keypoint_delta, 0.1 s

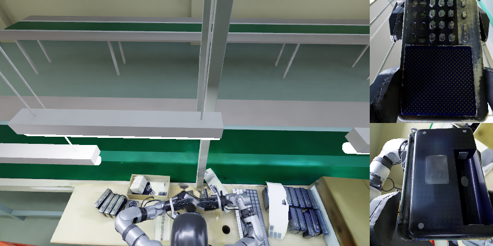R 74 923 338, -99 10 -5, 7 88 47, 80. L 36 918 356, 96 -20 21, 8 87 48, 70. Camera 1073, 0 72 69, 100 0 0

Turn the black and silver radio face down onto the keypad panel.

R500500500502535518497465481 L500500500496464482503535520
